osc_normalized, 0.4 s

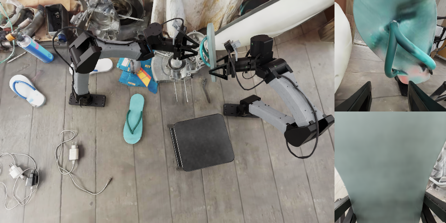R 131 -210 240, 1 92 -40, 75 -27 -60, 78. L 205 -125 257, -12 -99 6, -95 13 29, 48. Camera -204 -29 890, 19 1 -98, 7 -100 0

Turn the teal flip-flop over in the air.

[0.000, 0.000, 0.000, 0.000, 0.000, 0.000, 0.22, -0.010, -0.117, 0.009, 0.002, -0.012, -0.015, 0.01]
